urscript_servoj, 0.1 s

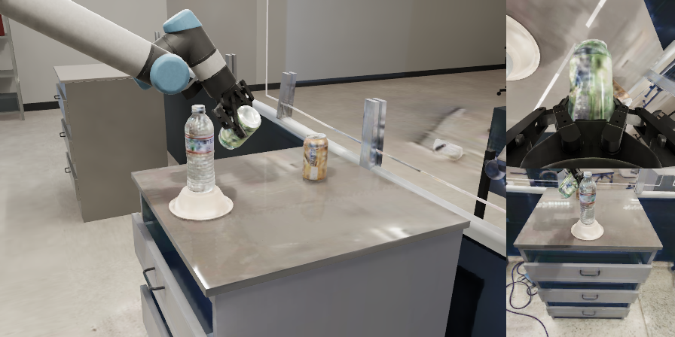R joints -185 -55 84 -151 -95 -129, 809 35 172, 51 -14 -85, 75 56 36, 63. Camera 296 -971 476, 44 83 -35, 89 -46 0
servoj([-3.2372, -0.9537, 1.4676, -2.6421, -1.6591, -2.2487])
rq_move(67)

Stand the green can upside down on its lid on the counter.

servoj([-3.1405, -0.8828, 1.6550, -3.2301, -1.7666, -2.6749])
rq_move(68)
